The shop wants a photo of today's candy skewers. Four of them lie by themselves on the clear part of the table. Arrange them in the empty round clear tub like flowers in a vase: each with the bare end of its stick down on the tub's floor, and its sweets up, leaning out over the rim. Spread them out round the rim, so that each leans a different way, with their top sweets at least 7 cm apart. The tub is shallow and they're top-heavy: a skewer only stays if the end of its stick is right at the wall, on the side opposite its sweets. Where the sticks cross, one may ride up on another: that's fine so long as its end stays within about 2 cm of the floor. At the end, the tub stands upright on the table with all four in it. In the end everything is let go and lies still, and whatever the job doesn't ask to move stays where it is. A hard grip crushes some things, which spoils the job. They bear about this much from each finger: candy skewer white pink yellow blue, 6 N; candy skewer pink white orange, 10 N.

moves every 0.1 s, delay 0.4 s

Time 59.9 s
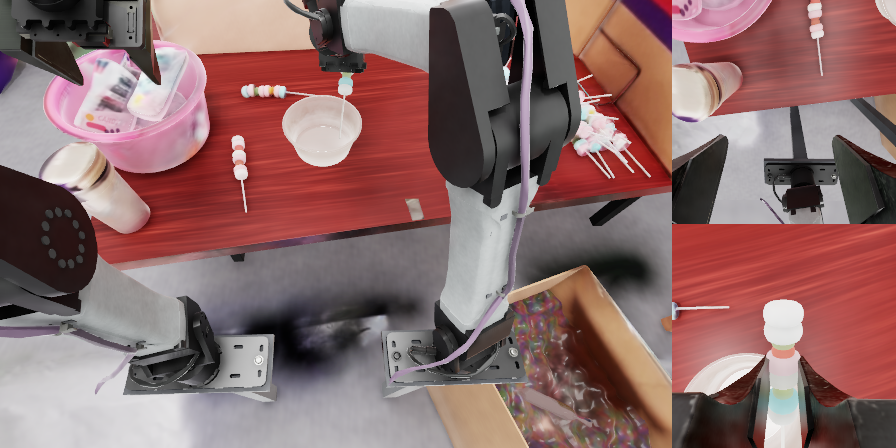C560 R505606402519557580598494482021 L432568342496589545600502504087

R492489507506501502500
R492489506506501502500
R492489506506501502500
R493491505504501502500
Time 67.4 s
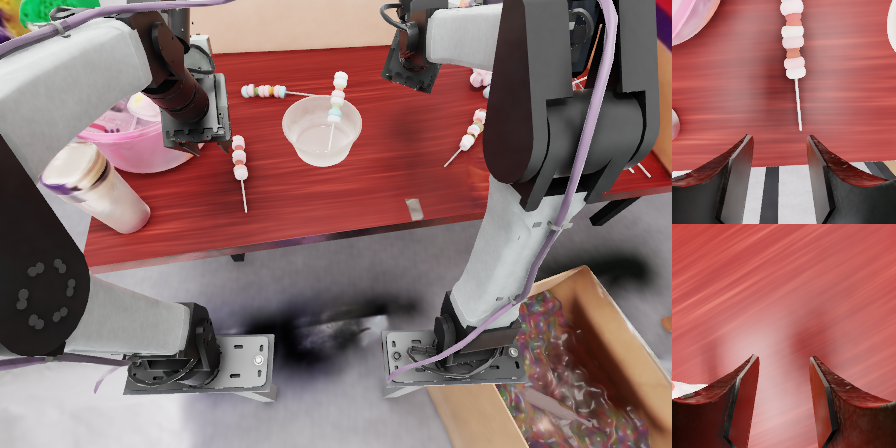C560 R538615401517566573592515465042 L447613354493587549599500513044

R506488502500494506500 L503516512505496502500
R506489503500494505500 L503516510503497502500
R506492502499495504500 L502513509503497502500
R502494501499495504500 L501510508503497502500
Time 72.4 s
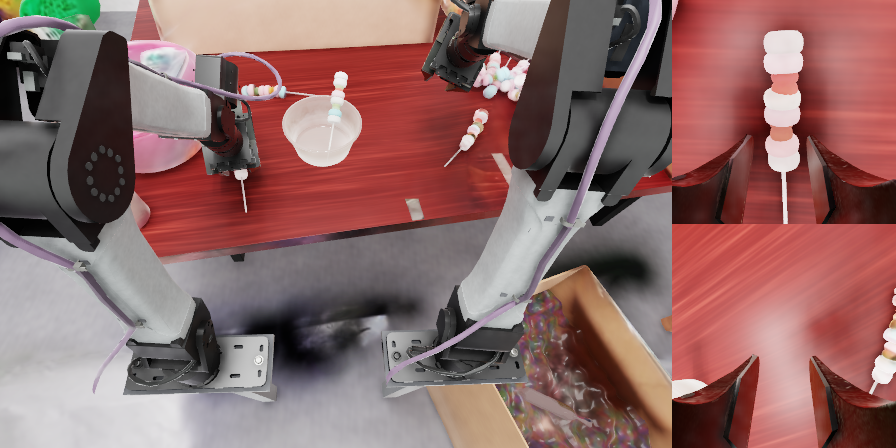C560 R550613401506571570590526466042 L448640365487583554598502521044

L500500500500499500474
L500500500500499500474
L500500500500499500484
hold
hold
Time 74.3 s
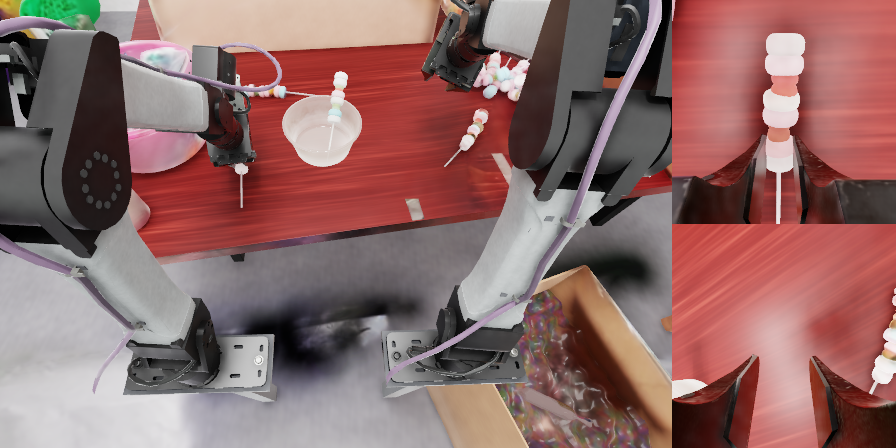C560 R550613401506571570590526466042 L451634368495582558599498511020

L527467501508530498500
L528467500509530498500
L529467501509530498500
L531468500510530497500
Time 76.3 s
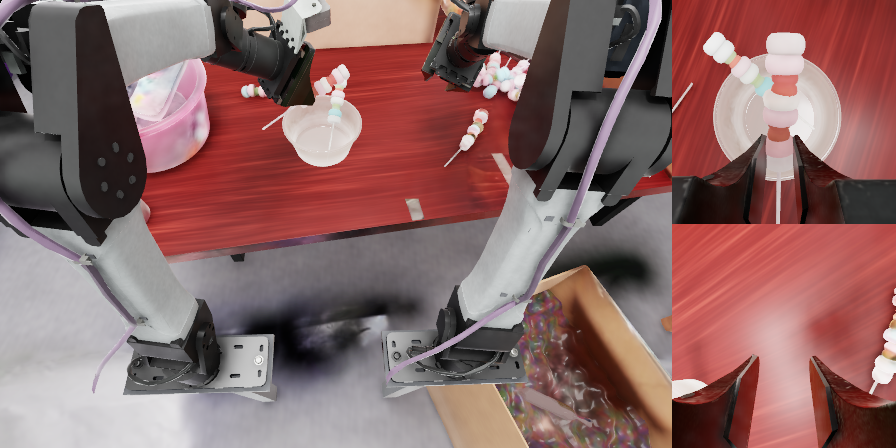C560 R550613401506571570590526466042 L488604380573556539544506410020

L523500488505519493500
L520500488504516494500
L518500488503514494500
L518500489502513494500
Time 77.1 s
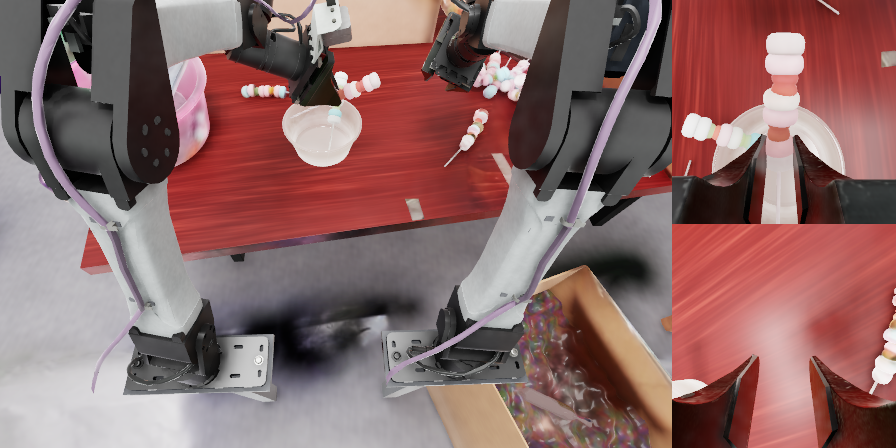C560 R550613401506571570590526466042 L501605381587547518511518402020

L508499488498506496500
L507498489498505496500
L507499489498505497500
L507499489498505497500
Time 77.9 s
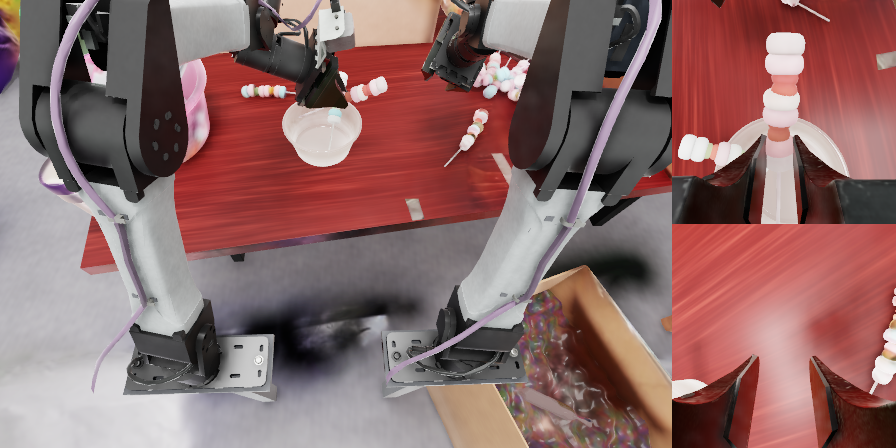C560 R550613401506571570590526466042 L504606380589544513505520402020

L500502499
L500502500
hold
hold
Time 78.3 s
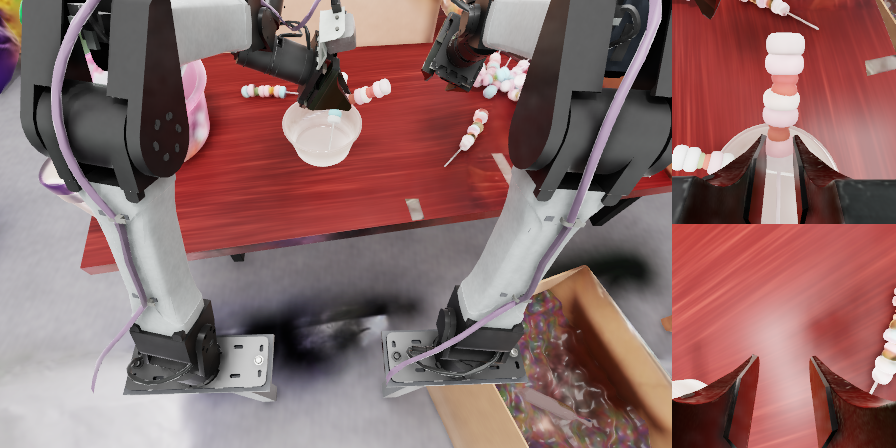C560 R550613401506571570590526466042 L505606378590542509502518402020

hold
hold
L498510500
L497519501
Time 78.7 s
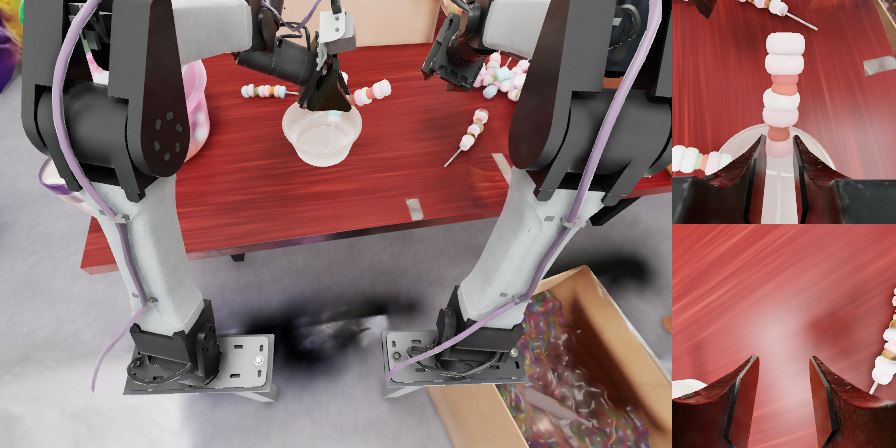C560 R550613401506571570590526466042 L505606378590542509502518402020

L495531501
L494537502
L494530504
L494522506503499500500
L494516507504499500500
L493515506504499500500
L492513505503499500500
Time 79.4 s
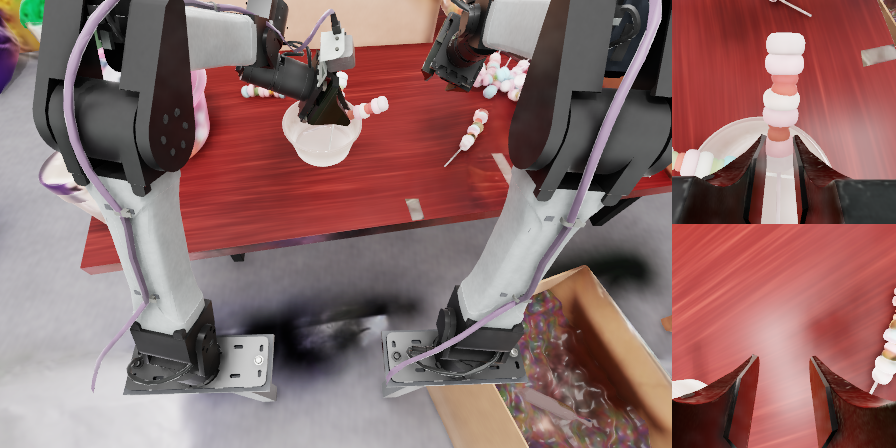C560 R550613401506571570590526466042 L505616377590543507501514401020

L491513504
L490512505503499500500
L489513505
L490512504
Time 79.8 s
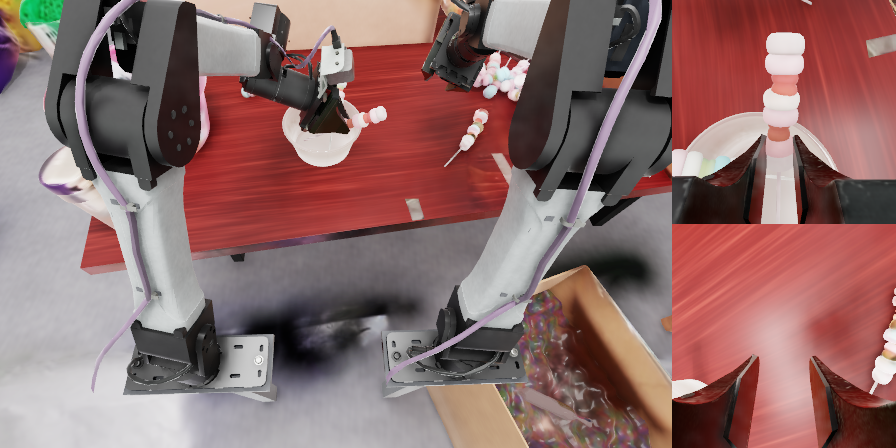C560 R550613401506571570590526466042 L505620377590543507500515401020

L490512503
L490511503
L490509504
L491507503
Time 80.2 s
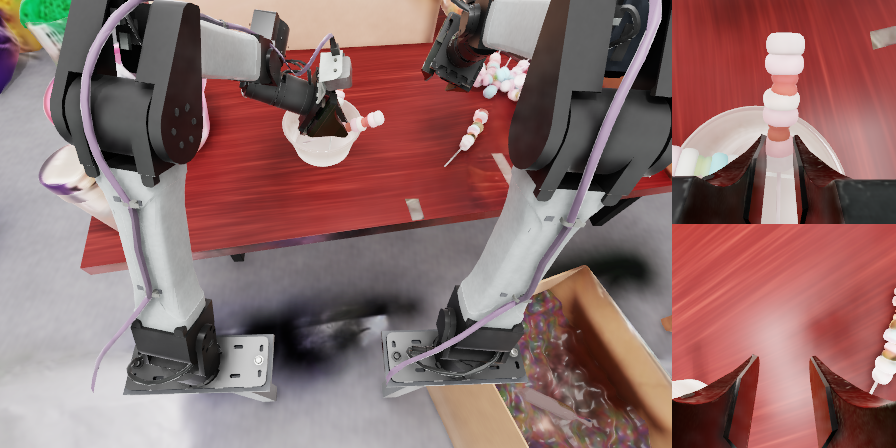C560 R550613401506571570590526466042 L504623378590544507500516401020

L492505503
L493504502
L493504502
L493504502
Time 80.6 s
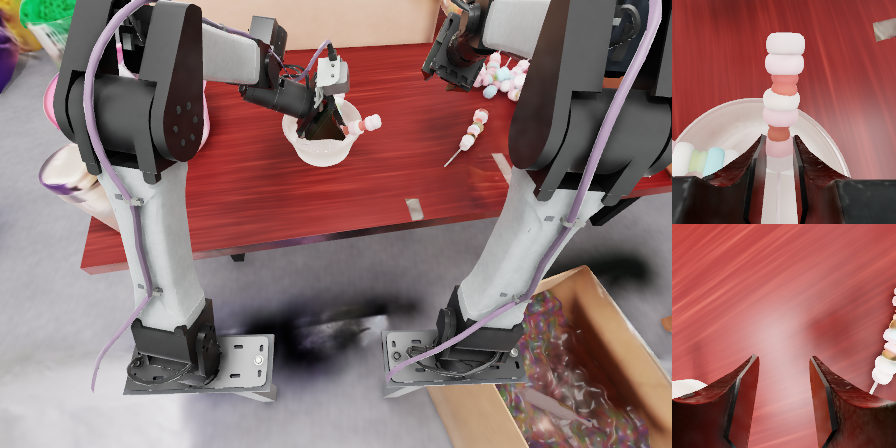C560 R550613401506571570590526466042 L503624378590544507499517401020

L494503502
L497502501
hold
hold
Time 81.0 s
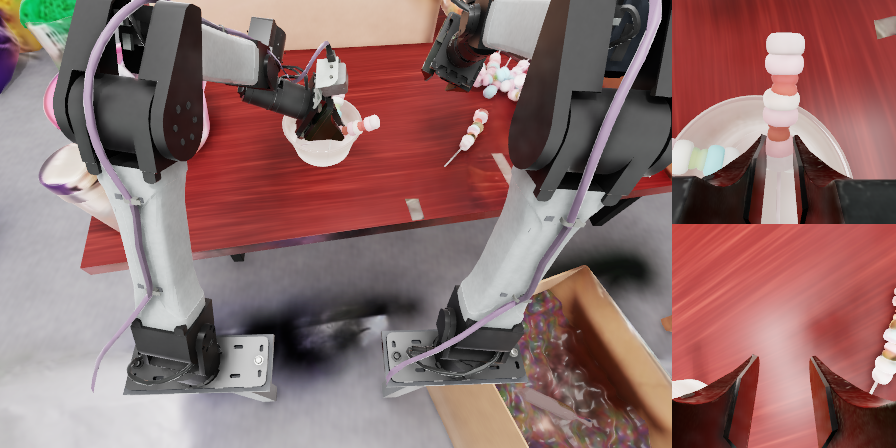C560 R550613401506571570590526466042 L502625378590544508500517401020

hold
hold
L501500500499499500513
L500500500499499500513
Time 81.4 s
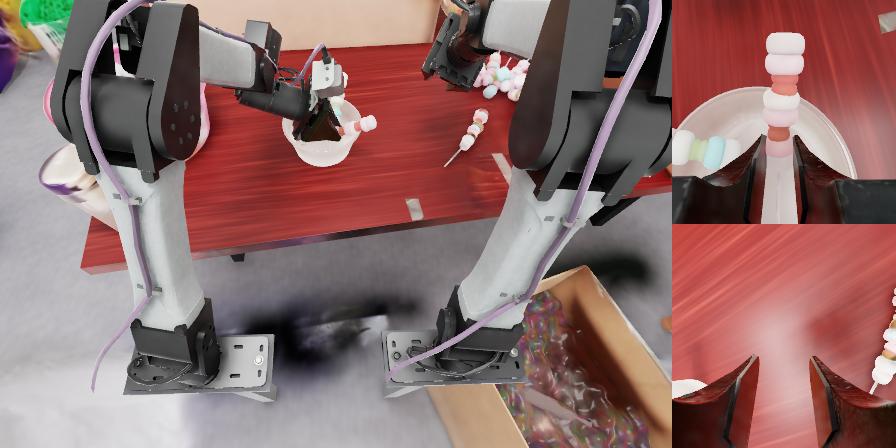C560 R550613401506571570590526466042 L501625379590543509501518402020

L500500500499499500509
hold
hold
hold
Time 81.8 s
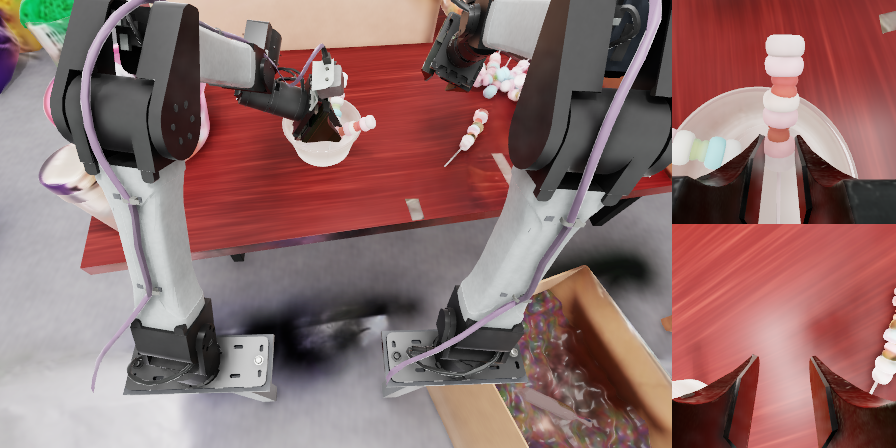C560 R550613401506571570590526466042 L501626379590543509501518402028

hold
hold
hold
hold
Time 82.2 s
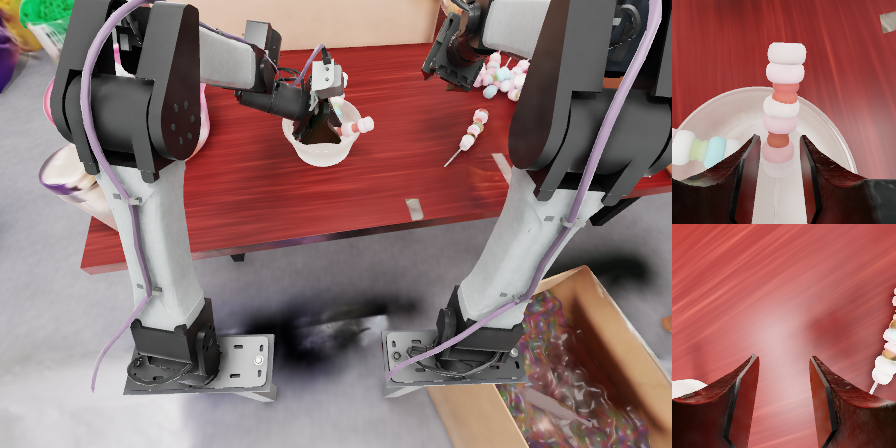C560 R550613401506571570590526466042 L501626379590543509501518402032

L498491498501500500511
L495482497501501500511
L485471500499497502507
L476459505498494504500
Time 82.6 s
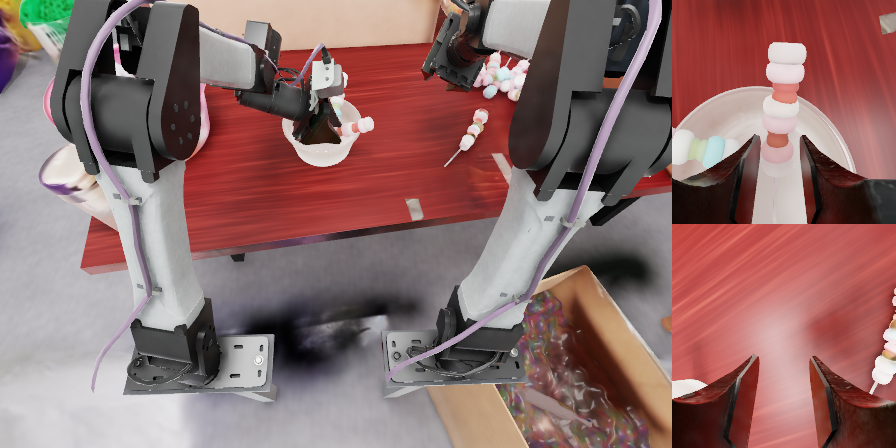C560 R550613401506571570590526466042 L501626379590543509502517402032

L468455517498489507500
L463457526498485510500
L470469520498487510500
L469479520495485511500
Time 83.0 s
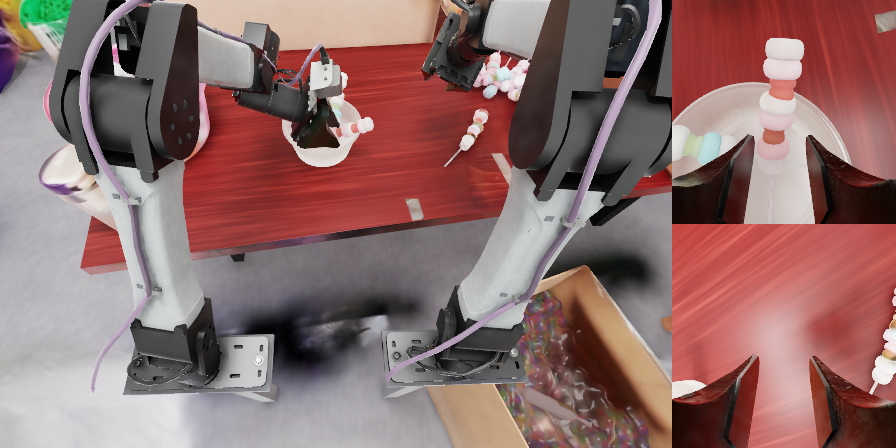C560 R550613401506571570590526466042 L498625378589544509504512401042

L467484523493483512500
L471485523495485510500
L469493527494483510500
L468505529491482510500
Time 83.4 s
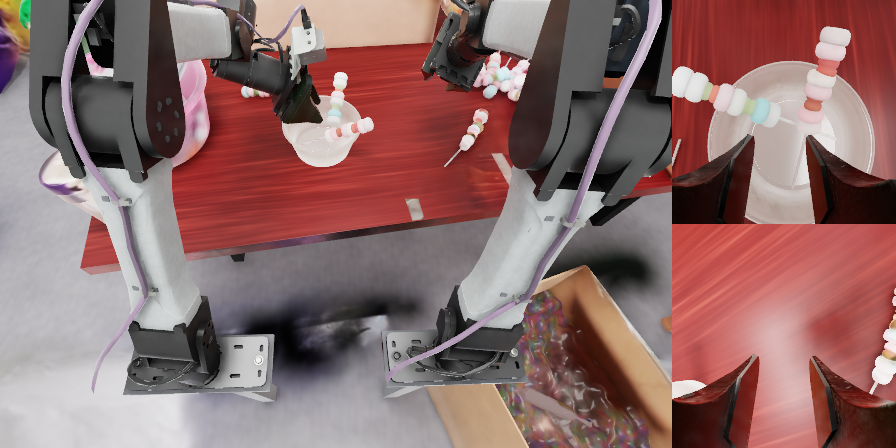C560 R550613401506571570590526466042 L490617386585550519515511402042

L470510528490483510500
L468512531492483510500
L467513532492482509500
L467513535493482509500
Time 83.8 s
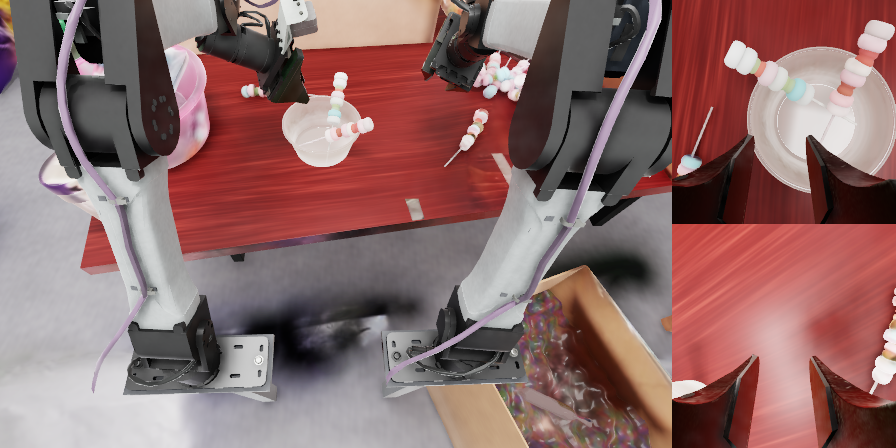C560 R550613401506571570590526466042 L483611393579555528526511404042

L465517535494482509500
L465520532494482508500
L466520529495483508500
L472515523496486507500
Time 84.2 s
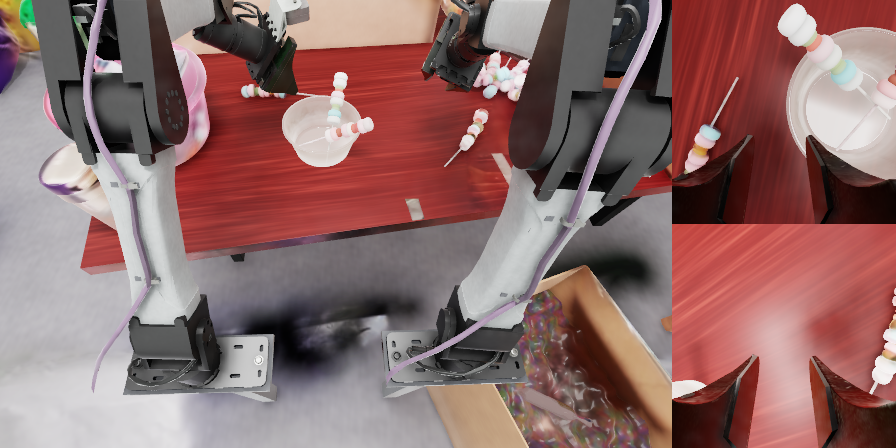C560 R550613401506571570590526466042 L475615404569562536542506409042

L475512519497488506500
L478509516498490505500
L479509515499491505500
L480509514499492505500
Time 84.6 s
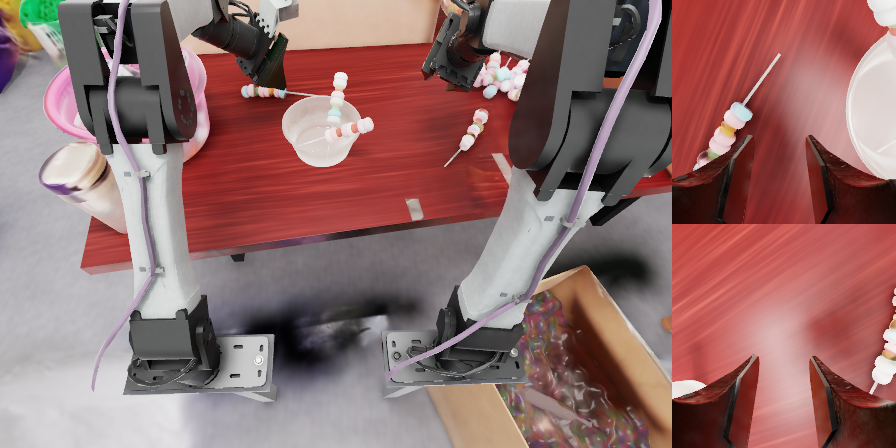C560 R550613401506571570590526466042 L467622413561567542554504416042

L482508513499493505500
L484505513500494505500
L486505511500495505500
L486506510500495505500
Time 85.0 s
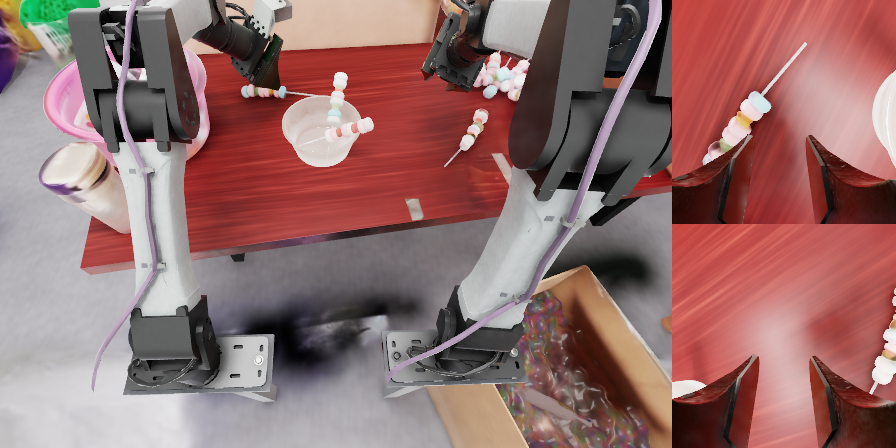C560 R550613401506571570590526466042 L463625416557569544560503420042

L486507510500495504500
L487507509500495504500
L487504509500495504500
L488500509501496504500
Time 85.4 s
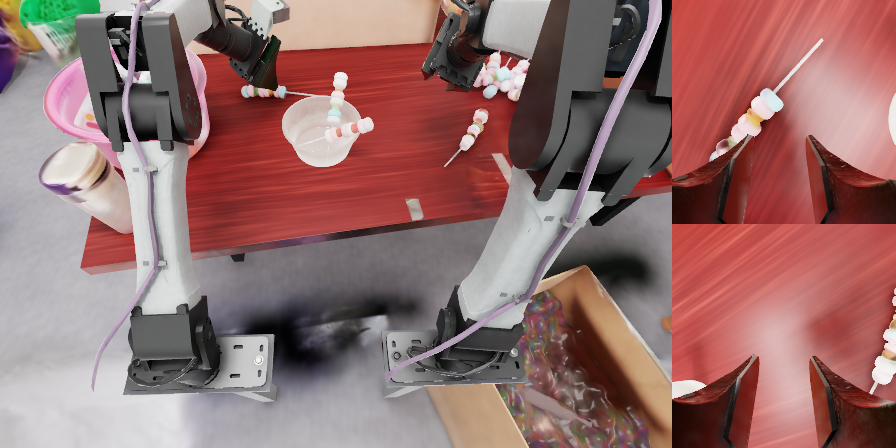C560 R550613401506571570590526466042 L462627418555570546561503421042

L489498509502497504500
L490498507502497504500
L490499506501497504500
L491499505501497504500
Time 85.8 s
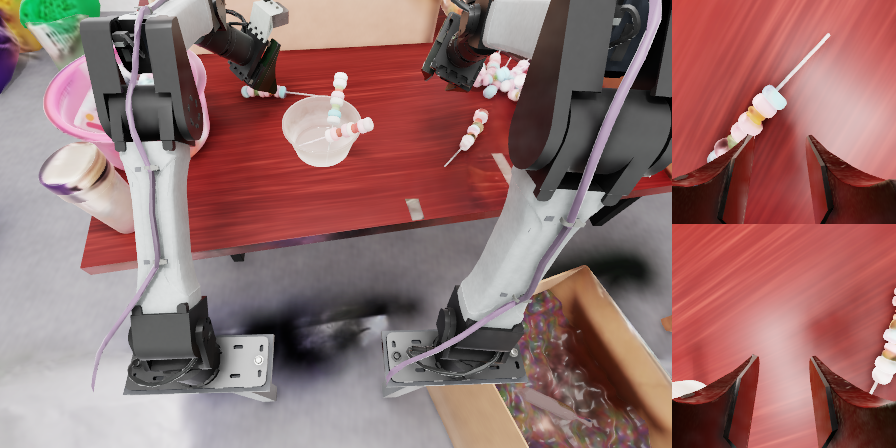C560 R550613401506571570590526466042 L461629419554571546563502422042

L494500504501498502500
L497502500
hold
hold
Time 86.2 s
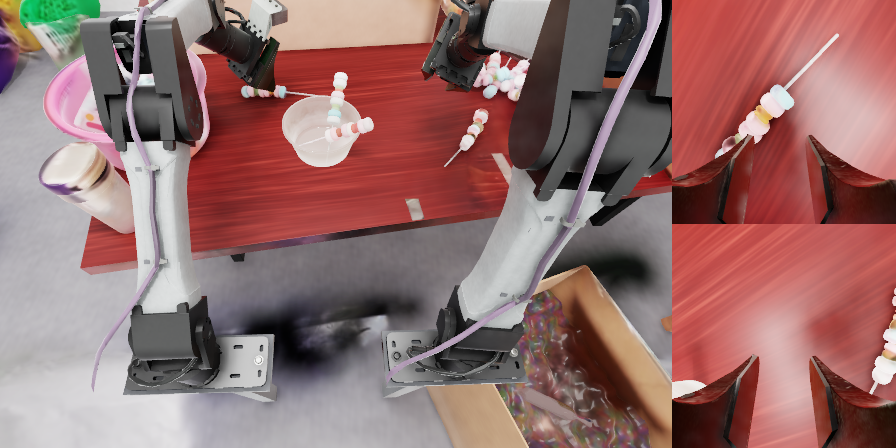C560 R550613401506571570590526466042 L459628421551571548564505424042

hold
hold
L505509503500500500536
L509516506500500500536
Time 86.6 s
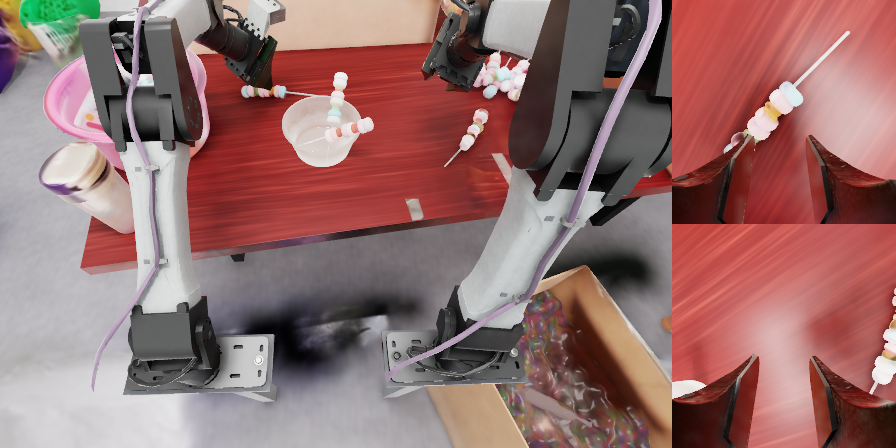C560 R550613401506571570590526466042 L458628421550572549565506424042

L509518507500500500521
L510520507
L511515507
L512510508
L514507508
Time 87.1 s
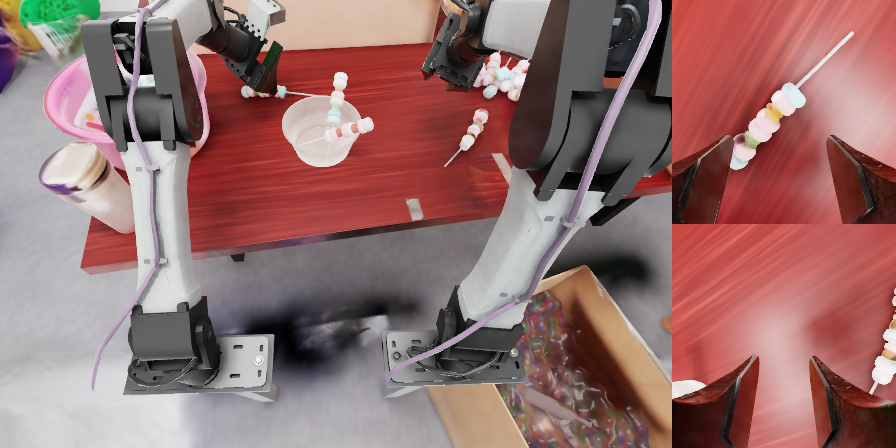C560 R550613401506571570590526466042 L458631422550572549566505425078

L514506508
L512504507
L512502508502502500500
L512501509503502500500
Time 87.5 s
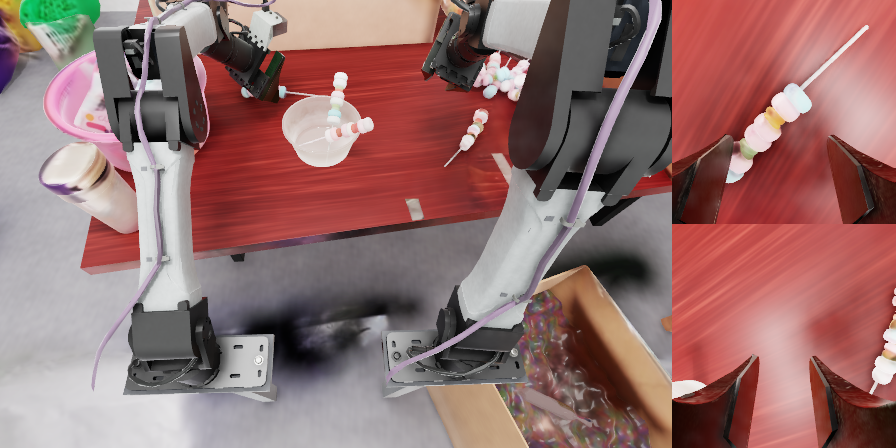C560 R550613401506571570590526466042 L458636423549573548567504426078

L512501508503502500500
L512500506502502500500
L511498506
L510498505
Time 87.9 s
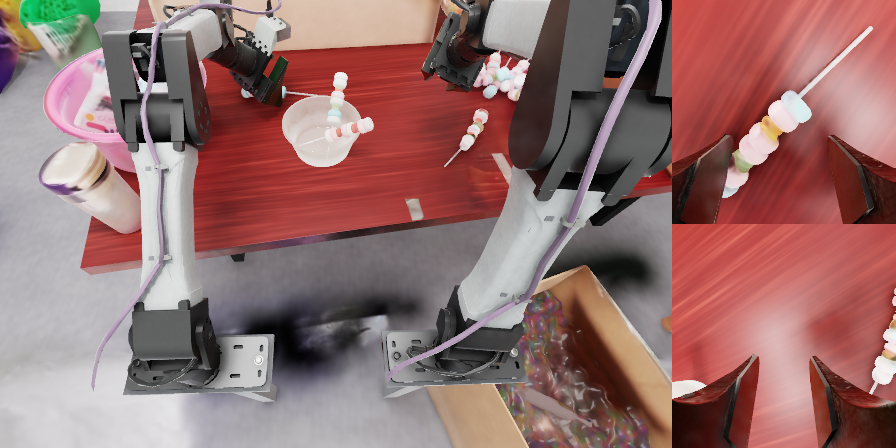C560 R550613401506571570590526466042 L459639423549573548567504426078

L510498503
L510498503
L510498503
L508498503
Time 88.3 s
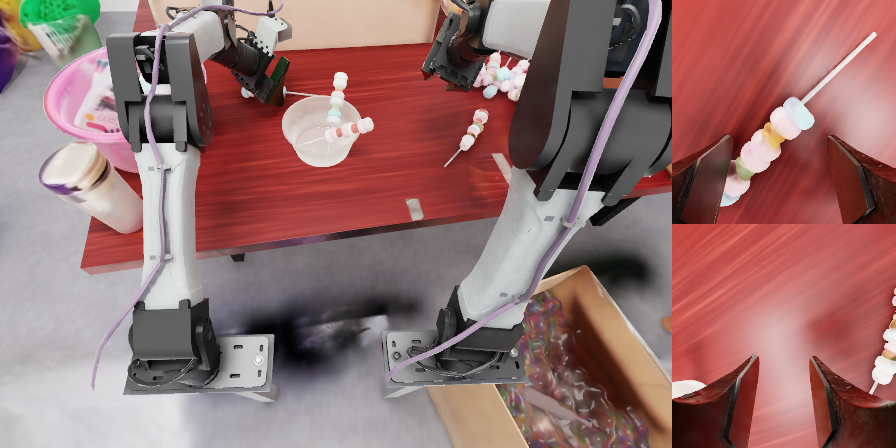C560 R550613401506571570590526466042 L460640424549572548567504426078

L505498502
L501498501
L499499501
L498498501
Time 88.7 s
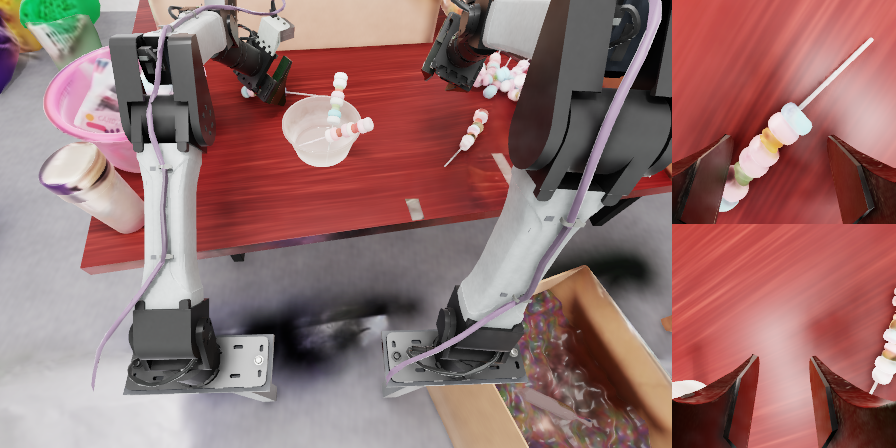C560 R550613401506571570590526466042 L462639425550572548566505425078

L498498501
L498498501
hold
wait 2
L500500500500500500495
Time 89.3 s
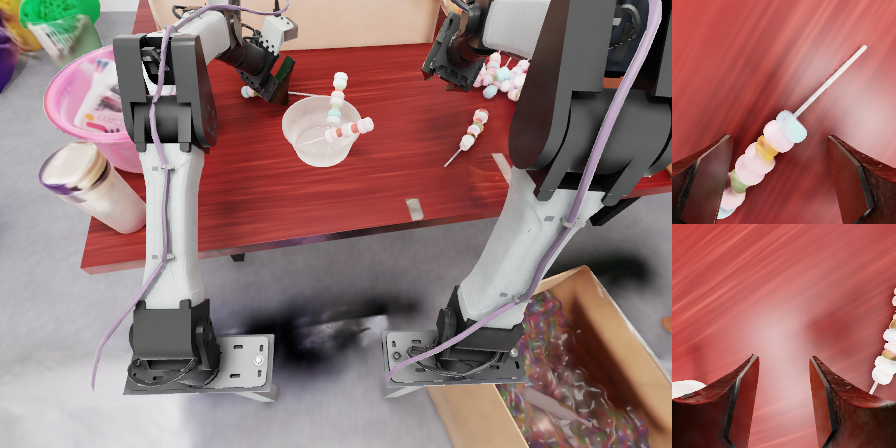C560 R550613401506571570590526466042 L463639425550572548565505424078

L500500500500500500495
L500500500500500500494
L500500500500500500494
L500500500500500500494
L500500500500500500494
L500500500500500500494
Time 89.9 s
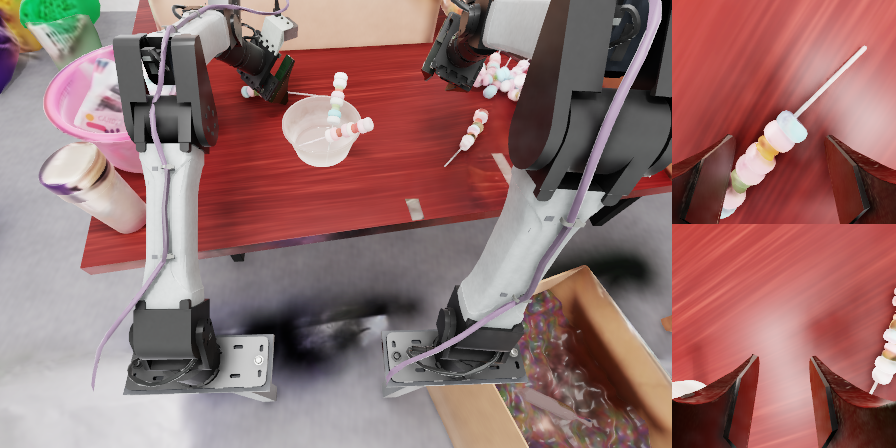C560 R550613401506571570590526466042 L463639425550572548565505424073

L500500500500500500494
L500500500500500500494
L500500500500500500494
L500500500500500500494
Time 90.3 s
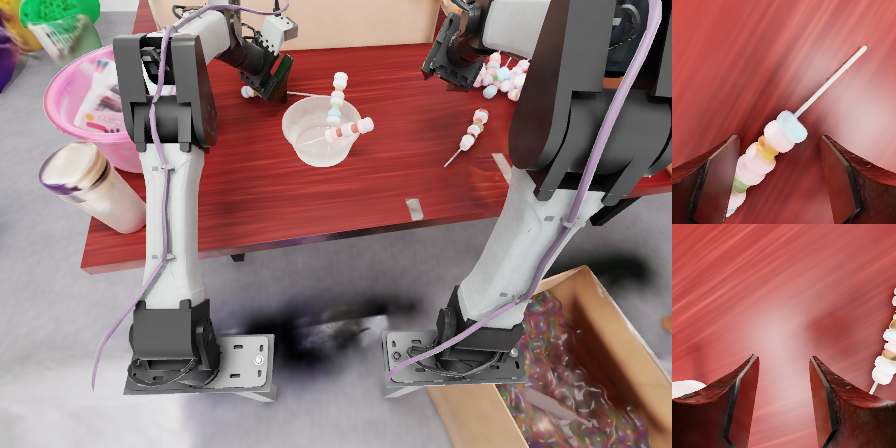C560 R550613401506571570590526466042 L463639425550572548565505424065

L500500500500500500494
L500500500500500500494
L500500500500500500494
L500500500500500500494
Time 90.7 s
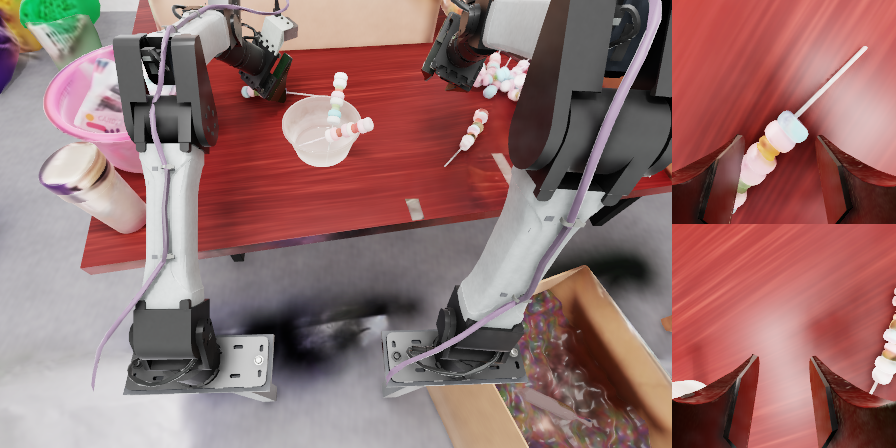C560 R550613401506571570590526466042 L463639425550572548565505424057

L500500500500500500494
L500500500500500500494
L500500500500500500494
L500500500500500500494
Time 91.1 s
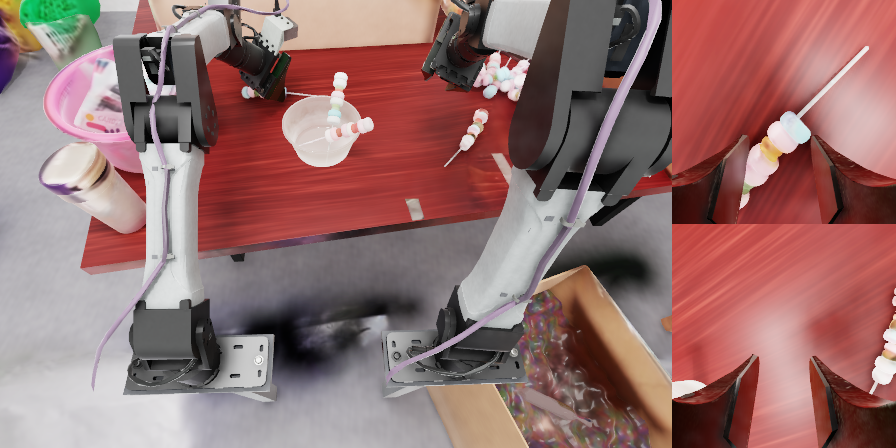C560 R550613401506571570590526466042 L463639425550572548565505424049

L500500500500500500494
L500500500500500500494
L500500500500500500494
L500500500500500500494
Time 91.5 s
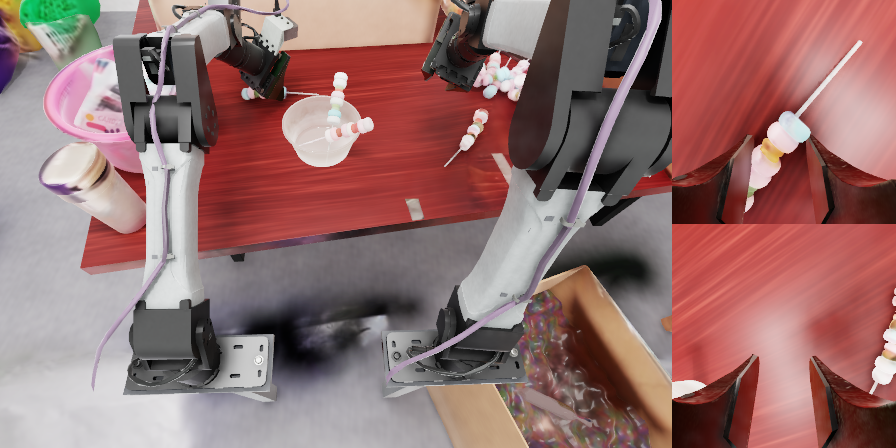C560 R550613401506571570590526466042 L463639425550572548565505424041

L500500500500500500494
L500500500500500500494
L500500500500500500494
L500500500500500500494
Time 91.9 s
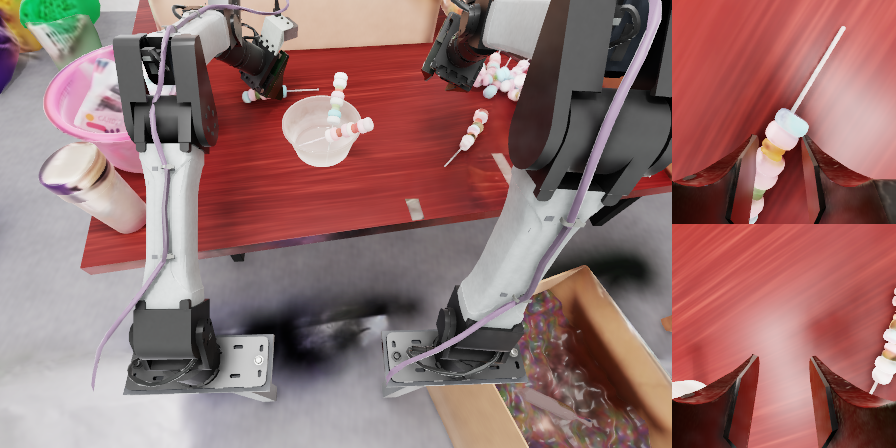C560 R550613401506571570590526466042 L463639425550572548565505424034

L500500500500500500494
L500500500500500500494
L500500500500500500494
L500500500500500500494
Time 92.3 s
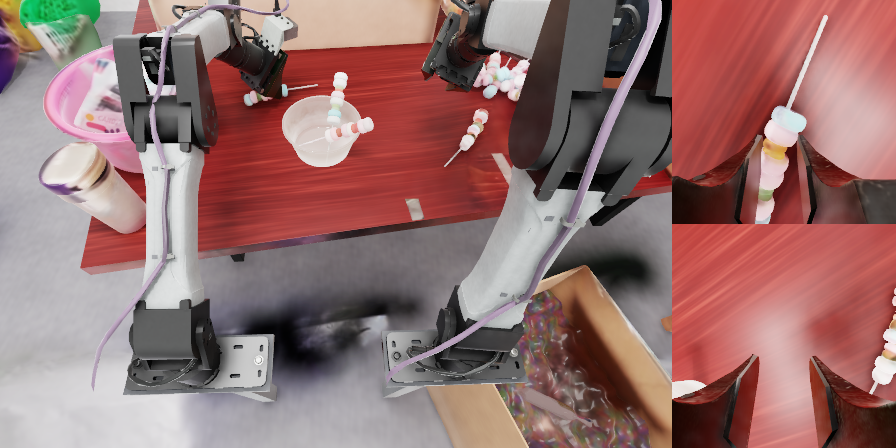C560 R550613401506571570590526466042 L463639425550572548565505424026

L500500500500500500494
hold
hold
hold
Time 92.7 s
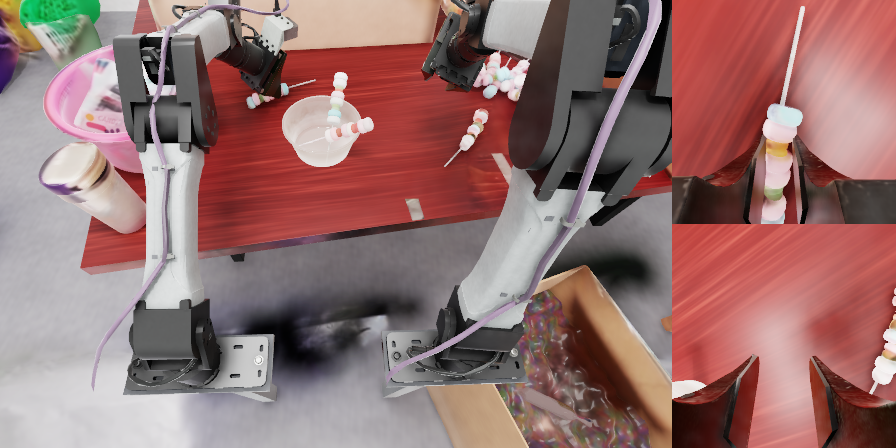C560 R550613401506571570590526466042 L463639425550572548565505424019

hold
hold
hold
hold
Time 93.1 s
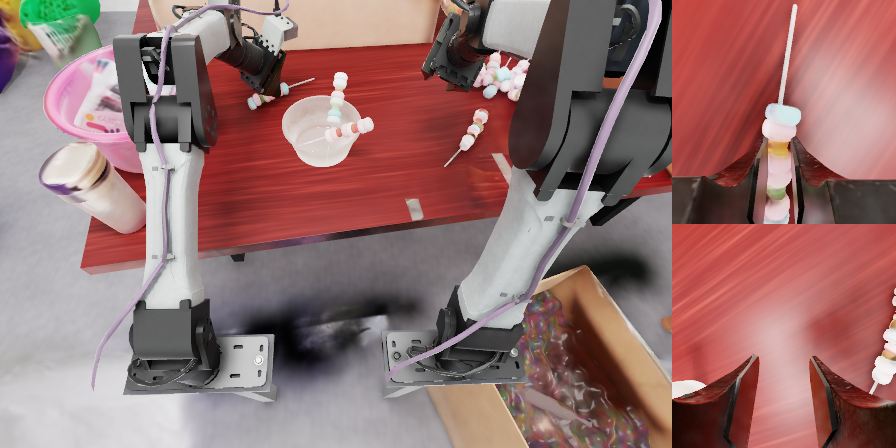C560 R550613401506571570590526466042 L463639425550572548565505425017

hold
L500491496499499501500
L500483491497497502500
L503471480493493504500
L505460470489489506500
L510448457486485508500
L513441449486483509500
L512441443486480509500
L509445440486479510500
L505451438486477511500
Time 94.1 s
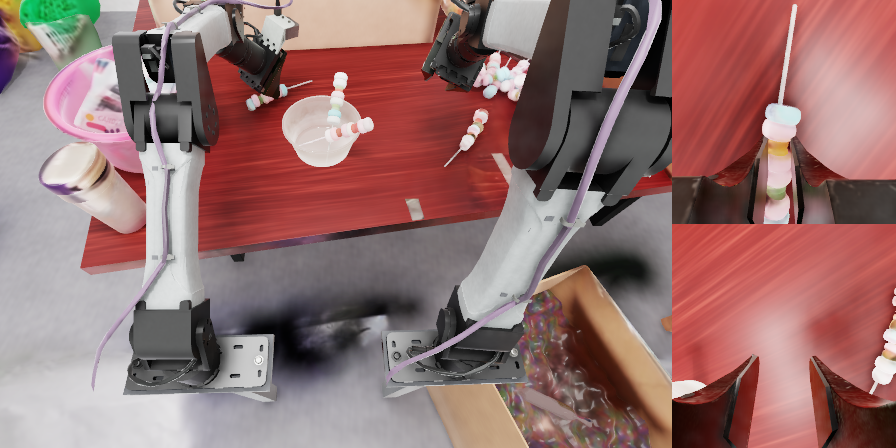C560 R550613401506571570590526466042 L463637422544577546570503429017

L502455436486476512500
L503459433486475512500
L503460433487474512500
L506467435488475511500
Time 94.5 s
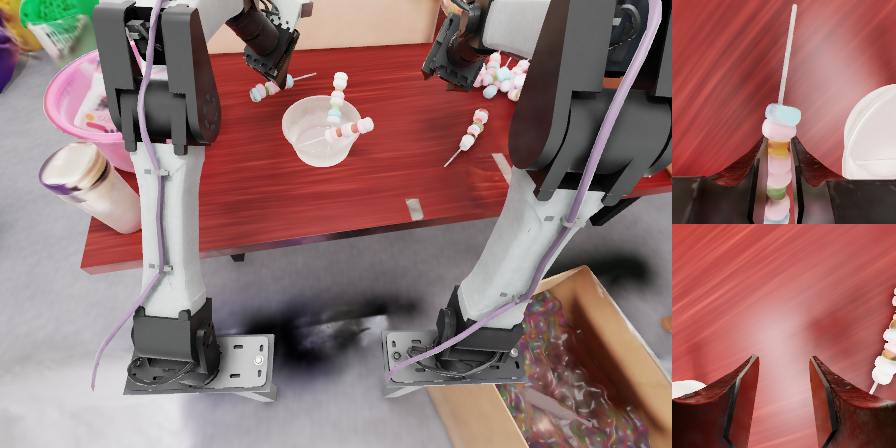C560 R550613401506571570590526466042 L469619407528586543581503442017

L506474440489477510500
L505481446490479509500
L498486459493484507500
L498489465494487506500
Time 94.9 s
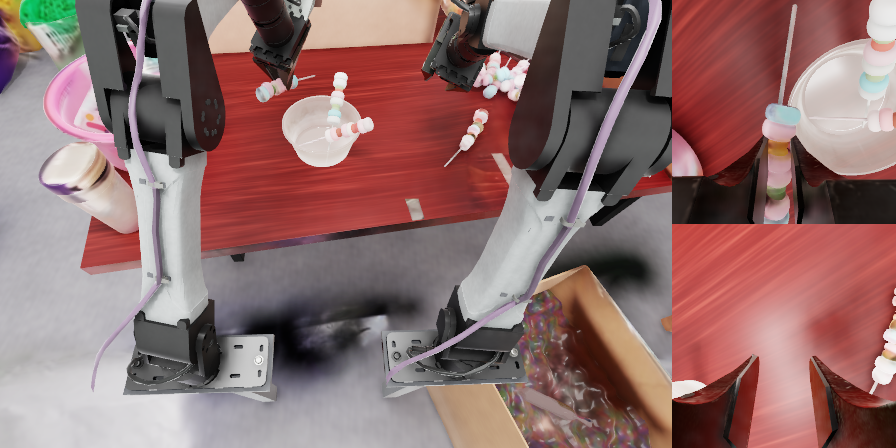C560 R550613401506571570590526466042 L474609392511592538591506460017

L499489469495490506500
L502489470496491505500
L503489472496493505500
L501489474496494504500
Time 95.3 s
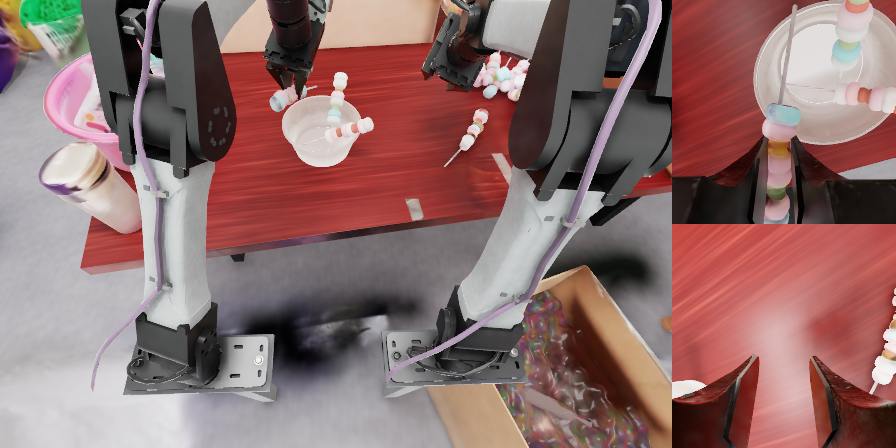C560 R550613401506571570590526466042 L478607383501595531596508473017

L497489476497494504500
L497490479497495504500
L498491480498496504500
L498493479497497504500
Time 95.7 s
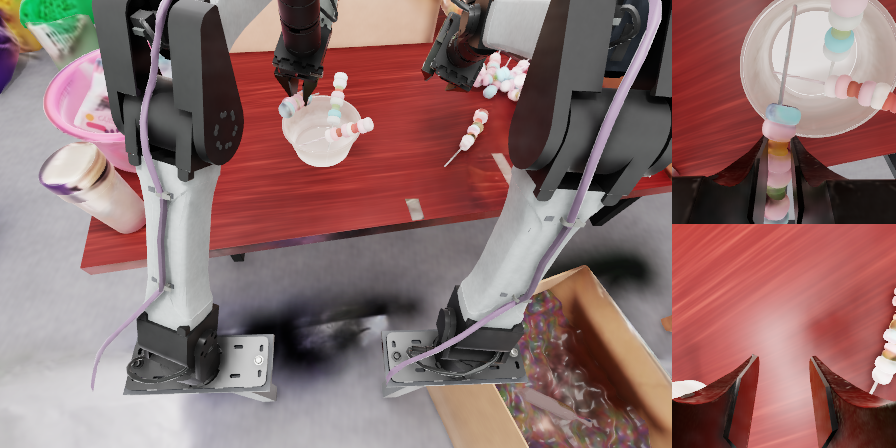C560 R550613401506571570590526466042 L482608379497596529597510478017

L498493480497497504500
L495493481497498504500
L493493483497498504500
L492493484498498504500
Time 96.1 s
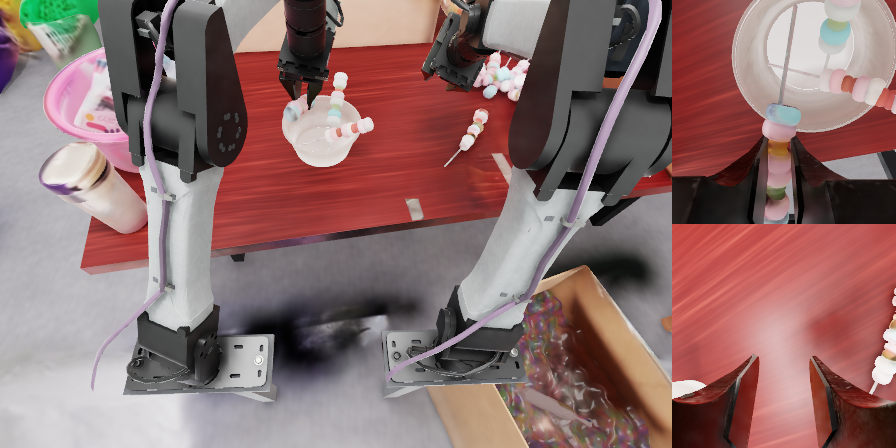C560 R550613401506571570590526466042 L484608377495596528598510481017

L492493484498499503500
L492493484498499503500
L494491486498499503500
L496489491
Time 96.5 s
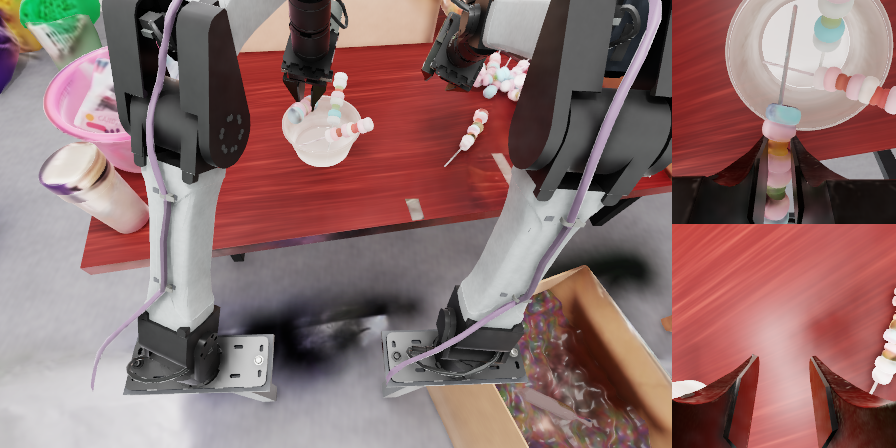C560 R550613401506571570590526466042 L484608377495596527598510482017

L498491495
L499495499
hold
hold
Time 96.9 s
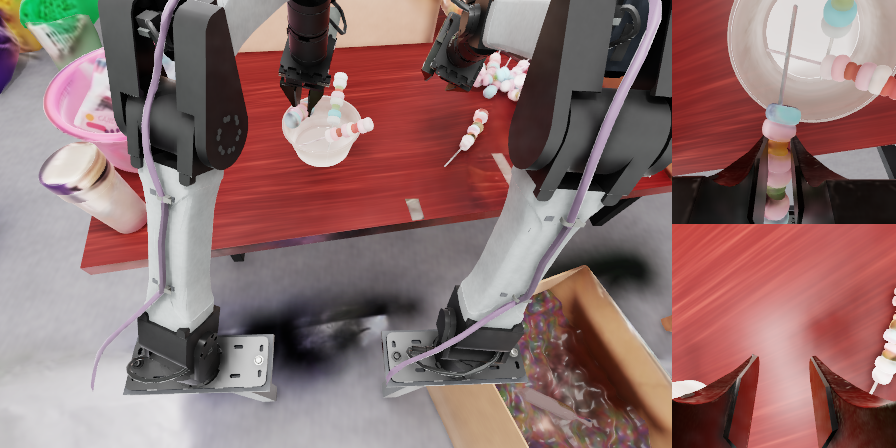C560 R550613401506571570590526466042 L483607373491597524598513483017

L501500502
L501500503
L501500503
L501500502
